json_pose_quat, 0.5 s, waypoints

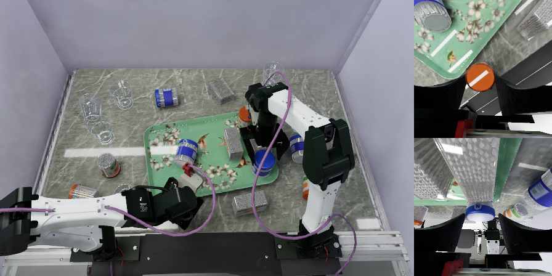R 266 -192 88, -17 -3 -99, 19 -98 0, 86. L 106 76 73, 49 -40 -78, -63 -78 0, 67. Camera -180 23 962, 51 -2 -86, -2 -100 2
{"right": {"position": [0.266, -0.192, 0.088], "rotation": [0.007, 0.992, 0.096, -0.085], "gripper": 0.086}, "left": {"position": [0.106, 0.076, 0.073], "rotation": [0.113, 0.889, -0.314, 0.313], "gripper": 0.067}}

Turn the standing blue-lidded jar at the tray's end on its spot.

{"right": {"position": [0.266, -0.192, 0.085], "rotation": [0.011, 0.991, 0.095, -0.090], "gripper": 0.029}, "left": {"gripper": 0.026}}
